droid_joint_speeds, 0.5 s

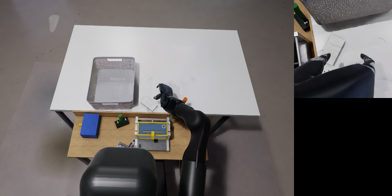R joints -92 -26 122 29 85 19 -24, 622 -113 113, 19 54 -82, 97 -23 7, 65, tips -18 84 170, -18 163 178, -22 93 113, -40 97 114, -58 100 109. L joints 8 5 -27 -5 107 5 49, 320 14 81, 88 -37 -30, 15 -38 91, 27, tips -11 109 156, -12 161 164, 3 107 105, 22 112 108, 41 115 108. Camera 29 -47 1141, 48 -1 -88, 2 -100 2

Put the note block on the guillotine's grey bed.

[0.06, 0.16, 0.03, -0.23, 0.80, -0.05, -0.79, 0.01, 0.000, -0.004, 0.001, 0.000, 0.008, -0.002, 0.000, 0.000, 0.000, 0.000, 0.000, 0.000, 0.000, 0.000, 0.000, 0.00, 0.00, 0.00, 0.00, 0.00, 0.00, 0.00, 0.60, 0.000, 0.000, 0.000, 0.000, 0.000, 0.000, 0.000, 0.000, 0.000, 0.000, 0.000, 0.000, 0.000, 0.000, 0.000]
